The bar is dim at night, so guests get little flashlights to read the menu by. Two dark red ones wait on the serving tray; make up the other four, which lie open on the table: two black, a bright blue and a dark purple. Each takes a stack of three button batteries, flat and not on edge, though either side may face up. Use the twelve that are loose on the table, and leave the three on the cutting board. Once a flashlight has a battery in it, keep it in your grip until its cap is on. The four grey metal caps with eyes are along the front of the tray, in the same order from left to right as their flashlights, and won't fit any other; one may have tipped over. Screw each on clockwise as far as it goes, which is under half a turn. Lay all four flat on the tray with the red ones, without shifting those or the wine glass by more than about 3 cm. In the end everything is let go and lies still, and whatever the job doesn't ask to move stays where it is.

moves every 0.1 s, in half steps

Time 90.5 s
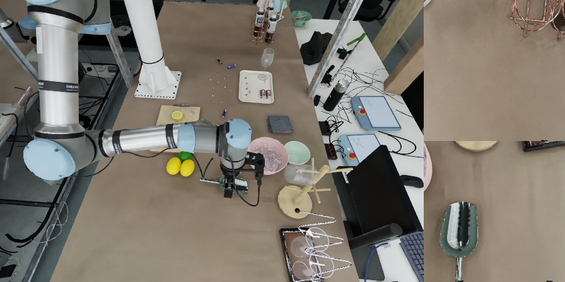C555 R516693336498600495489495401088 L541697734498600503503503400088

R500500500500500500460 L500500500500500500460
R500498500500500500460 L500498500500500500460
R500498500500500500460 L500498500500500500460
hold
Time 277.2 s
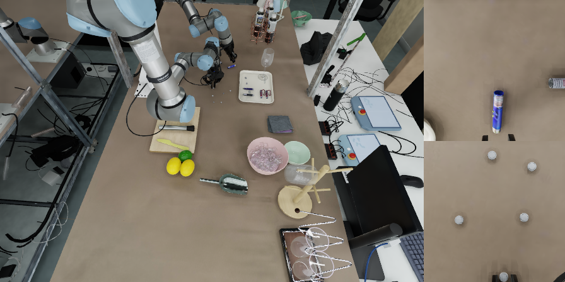C555 R502750535500600500404500473018 L536738589530594518449500586024

hold
hold
R500500500500500500483
R500500502500500500483
R500500502500500500483
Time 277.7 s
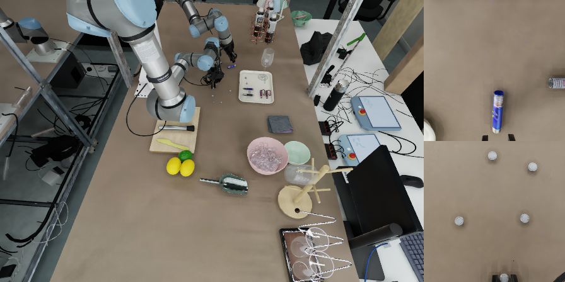C555 R502751535500600499404500473013 L536738589530594518449500586024

hold
R500498502500500500493
R500498502500500500493
R500478502500500500493
R498458500
R498418500
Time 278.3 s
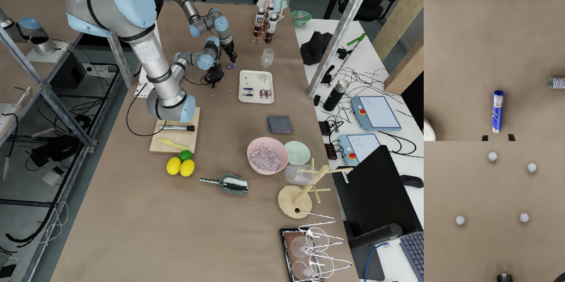C555 R502749535500600499404500473007 L536738589530594518449500586024

R500386500
R500402500
R500428500
R500456500
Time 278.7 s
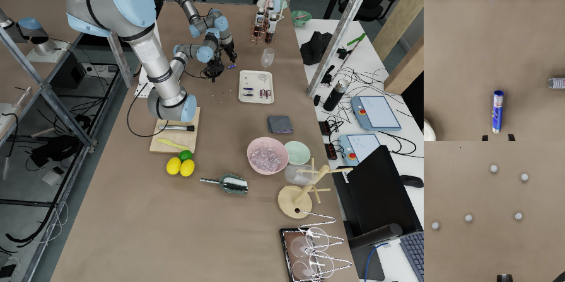C555 R502738535500600499404500473007 L536738589530594518449500586024

R500478500
R500490500
hold
R500506500
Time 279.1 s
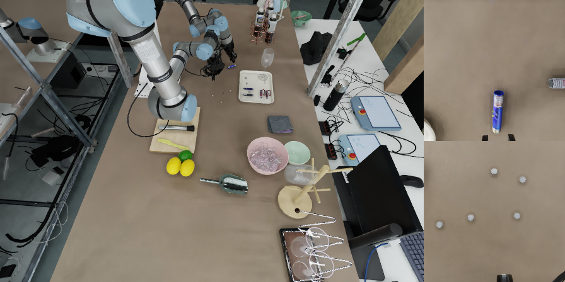C555 R502735535500600499404500473007 L536738589530594518449500586024

R500508500
R500508500
R500508500
R500508498
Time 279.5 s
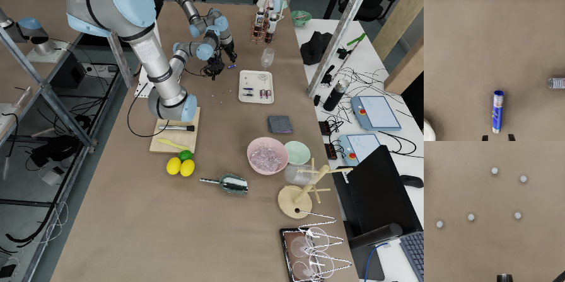C555 R502735535500600500404500473007 L536738589530594518449500586024

R498506498
R498504498
hold
hold
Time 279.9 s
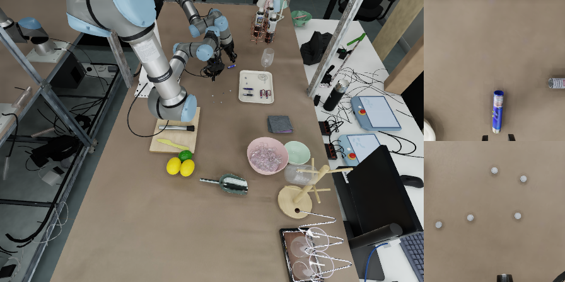C555 R502736535500600499404500473007 L536738589530594518449500586024

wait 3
L498520498500502500500
L496558498500506500500
L494578498500508500500
L496568500500508500500
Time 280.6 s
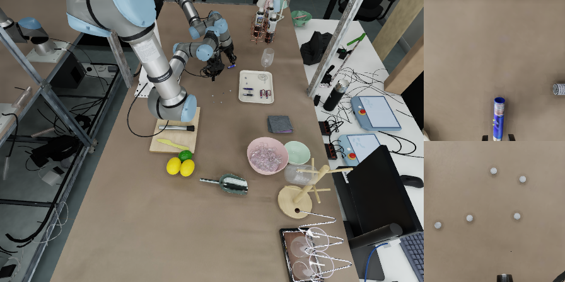C555 R502736535500600499404500473007 L536743589530594517450500587024

L496550500
L498530502
L498516502
L500508502
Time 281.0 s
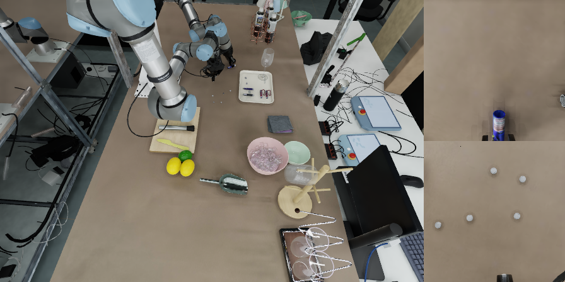C555 R502736535500600499404500473007 L536748589530594516452500588024

L500504502
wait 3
L500502500
hold
hold
L500502498
L500502498
hold
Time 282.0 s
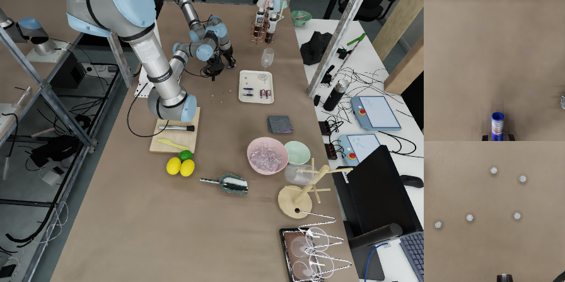C555 R502736535500600499404500473007 L536749589530594517452500588024

L500502498
hold
L500502498
hold
hold
L500502500
hold
L500502500
L500502500
L500502500
L500502500
L500502500
L500504500
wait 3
L500502500
L500500500
hold
L500498500
L498496502
L498494502
L498494502
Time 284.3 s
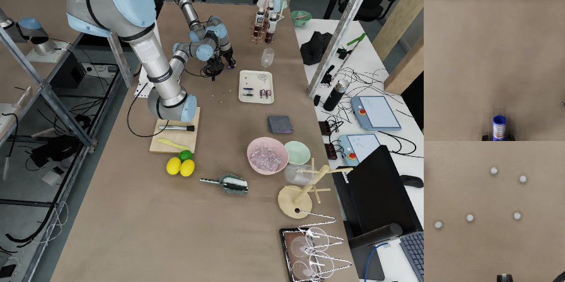C555 R502736535500600499404500473007 L536749589530594516452500588024

L498496502
L500498502
L500500504
hold
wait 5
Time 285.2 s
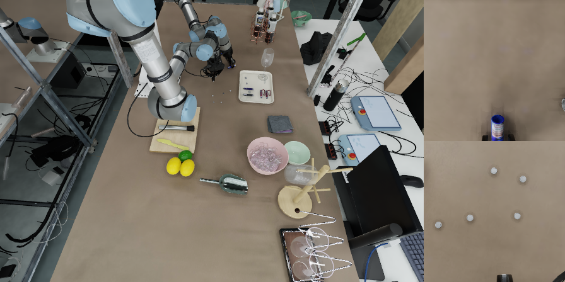C555 R502736535500600499404500473007 L535749589530594517452500588024

L502500498500500500476
L500500498500500500476
L500500498500500500476
hold
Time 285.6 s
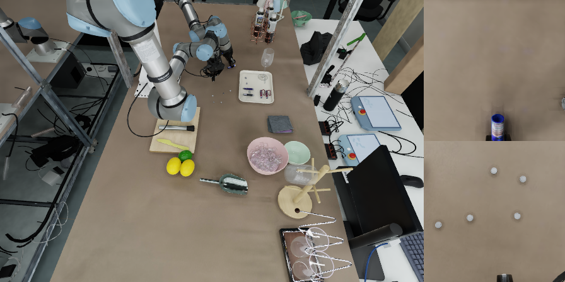C555 R502736535500600499404500473007 L536749589530594517452500588015

L500500498500500500484
L500500498500500500487
L500502500500500500487
L500502500500500500487
hold
L498500498498498500490
L493496490488492497490
L486490477474484494490
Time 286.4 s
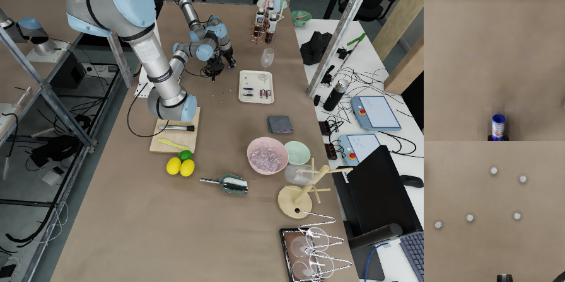C555 R502736535500600499404500473007 L536749589530594516452500588013

L478480465457474491490
L465468452439464490490
L456452445427458491490
L446436439418452495490
